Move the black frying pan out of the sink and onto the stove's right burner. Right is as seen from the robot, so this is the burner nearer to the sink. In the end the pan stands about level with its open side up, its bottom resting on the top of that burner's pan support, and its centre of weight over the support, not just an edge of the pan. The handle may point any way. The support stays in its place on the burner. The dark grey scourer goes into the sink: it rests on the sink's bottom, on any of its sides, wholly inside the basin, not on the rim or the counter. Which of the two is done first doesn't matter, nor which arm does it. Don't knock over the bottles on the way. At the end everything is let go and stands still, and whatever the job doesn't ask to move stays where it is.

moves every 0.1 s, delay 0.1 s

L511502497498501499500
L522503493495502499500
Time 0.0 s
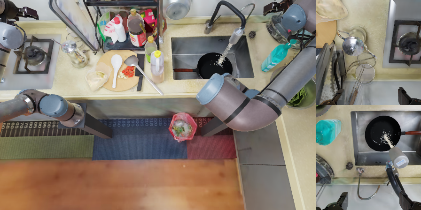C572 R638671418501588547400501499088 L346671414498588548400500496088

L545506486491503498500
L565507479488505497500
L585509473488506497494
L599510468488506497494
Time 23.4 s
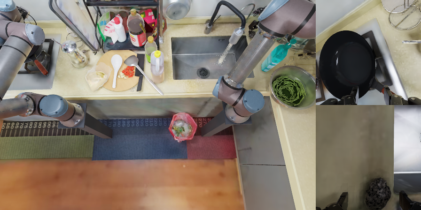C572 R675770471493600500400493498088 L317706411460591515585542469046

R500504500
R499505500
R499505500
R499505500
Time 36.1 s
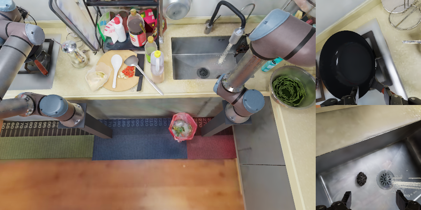C572 R637766415464593489414471542078 L317706411460591515585542469046

hold
hold
hold
hold
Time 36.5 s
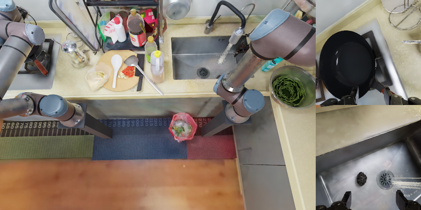C572 R637766415464592489414471542078 L317706411460591515585542469046

done
